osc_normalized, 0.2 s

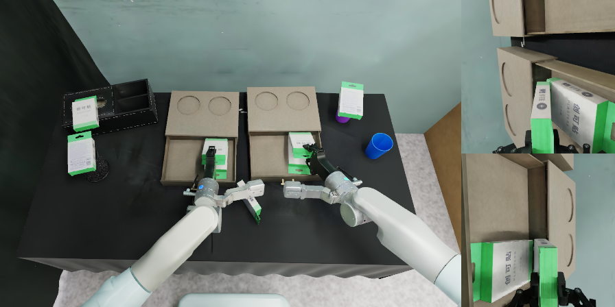R 569 -190 91, 82 37 -43, 46 1 89, 20. L 544 94 85, 87 1 -49, -49 -3 -87, 20. Camera 150 4 916, 44 4 -90, 5 -100 -2

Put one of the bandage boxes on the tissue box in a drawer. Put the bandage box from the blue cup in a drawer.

[-0.004, -0.002, 0.002, 0.003, 0.003, 0.000, -0.01, -0.007, -0.002, 0.004, 0.000, 0.000, 0.000, -0.01]
